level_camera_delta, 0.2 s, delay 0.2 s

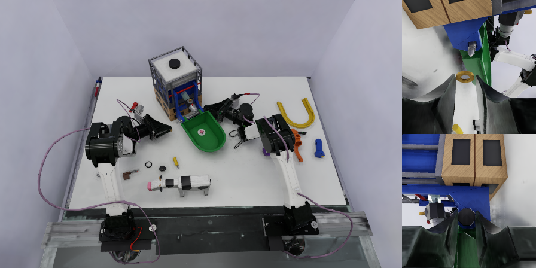R 52 922 701, -82 -1 57, 0 100 1, 22. L -130 924 587, 81 13 57, 25 -96 -13, 26. Camera 981, 2 86 52, 100 -2 0

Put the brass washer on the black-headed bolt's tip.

R502500501500500500478 L509488513535507504474
